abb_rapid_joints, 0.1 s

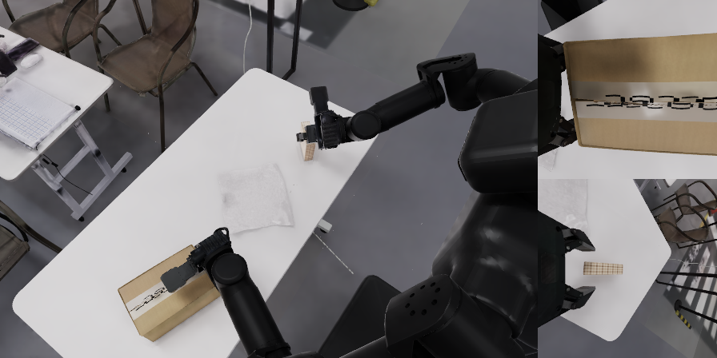R joints -54 -42 85 -95 -118 -17 -78, 509 -243 135, 42 -37 -83, -66 -75 0, 71. L joints -29 35 -42 -79 132 -9 70, 495 264 56, 20 -6 -98, 94 -27 21, 89. Camera 146 447 1088, 33 -42 -85, -79 -62 0
T_ROB_R: MoveAbsJ [-54.4,-42.0,84.9,-94.5,-117.7,-16.9,-78.2], vmax, fine, tool0;
T_ROB_R: g_MoveTo 70.7;
T_ROB_L: MoveAbsJ [-28.7,34.7,-41.6,-78.7,132.1,-9.1,69.9], vmax, fine, tool0;
T_ROB_L: g_MoveTo 89.5;

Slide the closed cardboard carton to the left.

T_ROB_R: g_MoveTo 71.8;
T_ROB_L: MoveAbsJ [-32.3,36.1,-40.0,-70.2,134.4,-4.0,67.3], vmax, fine, tool0;
T_ROB_L: g_MoveTo 89.9;
